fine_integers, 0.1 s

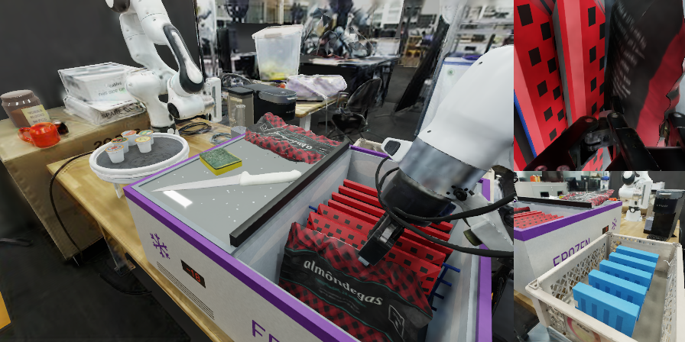R 375 310 205, 21 29 -94, -21 95 25, 32. Camera 258 629 553, 68 -53 -50, -62 -78 -1
37524,31041,20535,-2708,28654,3994,3202

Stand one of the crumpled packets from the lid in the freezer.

37721,31360,19968,-2718,28686,4105,4572
